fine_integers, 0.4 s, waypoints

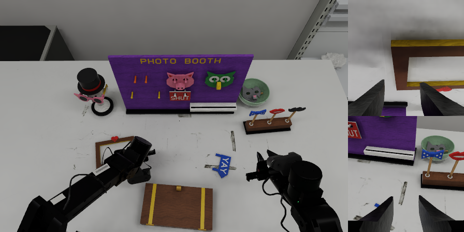R 268 -263 206, 85 16 -50, 19 -98 0, 29. L 344 173 37, 58 12 -80, -20 98 0, 37. Camera 5 0 908, 49 1 -87, 1 -100 -1
26811,-26271,20592,-26314,-2455,-15123,2864,34449,17263,3663,-2550,24951,793,3740

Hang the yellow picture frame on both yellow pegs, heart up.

26815,-26274,20578,-26316,-2447,-15121,2968,36180,17490,1338,-2539,24875,767,3614
